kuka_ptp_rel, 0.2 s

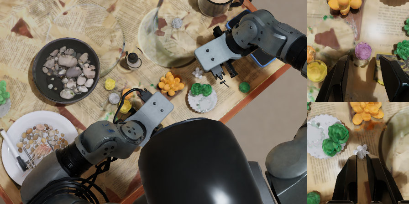R joints -60 -62 65 13 22 -3 61, 254 -130 53, -10 51 -85, 98 18 -1, 10. L joints -46 45 -54 -32 -77 69 30, 179 22 33, 21 -41 -89, -89 -46 1, 38. Camera 88 49 913, 15 -5 -99, -31 -95 0

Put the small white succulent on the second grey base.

R: PTP_REL {A1 -0.54, A2 2.40, A3 0.41, A4 4.61, A5 -2.15, A6 -4.47, A7 2.29}
R: GRIP(9.4)
L: GRIP(36.5)
